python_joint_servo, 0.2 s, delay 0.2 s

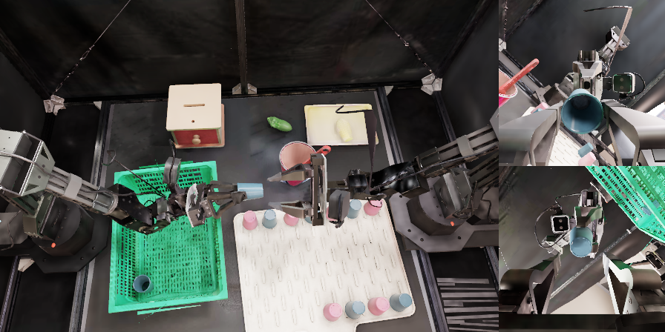R joints 3 -10 60 2 -50 -45, -3 -49 230, -1 100 1, -71 0 -71, 52. L joints -9 8 54 -18 -74 -40, 4 17 225, 17 -97 16, -70 0 71, 37. Camera -305 1 968, 45 0 -90, -5 -100 -2
right.servo_j([0.044, -0.174, 1.050, 0.034, -0.877, -0.793])
right.gripper.move(0.052)
left.servo_j([-0.162, 0.134, 0.944, -0.319, -1.292, -0.693])
left.gripper.move(0.037)

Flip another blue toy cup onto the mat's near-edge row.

right.servo_j([0.043, -0.158, 1.048, 0.047, -0.886, -0.800])
left.servo_j([-0.163, 0.134, 0.944, -0.323, -1.294, -0.680])
left.gripper.move(0.031)
